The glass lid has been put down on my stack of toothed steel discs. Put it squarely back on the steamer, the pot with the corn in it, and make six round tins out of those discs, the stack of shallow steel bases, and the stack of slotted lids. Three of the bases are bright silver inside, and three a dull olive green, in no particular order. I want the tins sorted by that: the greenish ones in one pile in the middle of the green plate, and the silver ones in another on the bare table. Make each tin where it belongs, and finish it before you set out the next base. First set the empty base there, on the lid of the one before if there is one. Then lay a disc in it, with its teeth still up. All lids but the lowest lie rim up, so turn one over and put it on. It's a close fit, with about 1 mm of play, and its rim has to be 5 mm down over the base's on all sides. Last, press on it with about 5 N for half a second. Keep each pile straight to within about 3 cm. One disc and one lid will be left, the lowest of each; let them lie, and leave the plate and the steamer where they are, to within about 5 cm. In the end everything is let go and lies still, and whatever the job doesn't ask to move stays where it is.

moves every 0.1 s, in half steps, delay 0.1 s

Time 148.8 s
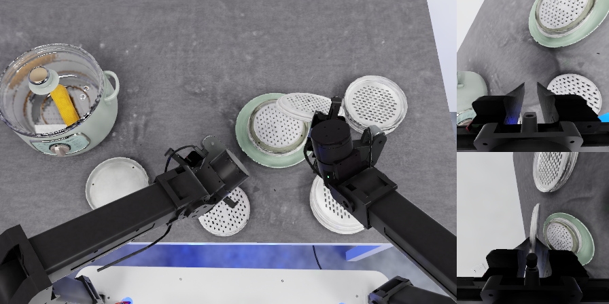C568 R541679347500548588491588453009 L480696324497583556578537450025

R416546495535510483492 L362518450488408449500
R456546499522508491492 L379516458489420457500
R487540500510506497492 L400514463492432464500
R505522504504506498492 L445508480495462479500
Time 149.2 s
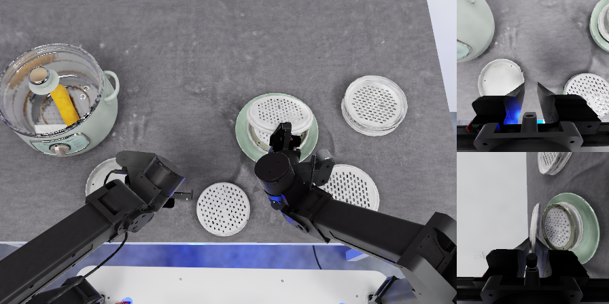C568 R527688346506532595498595468009 L455699315494588547600507499025

R504512501 L480502493498486493500
R503504500
R504504498
R504506498 L499496502
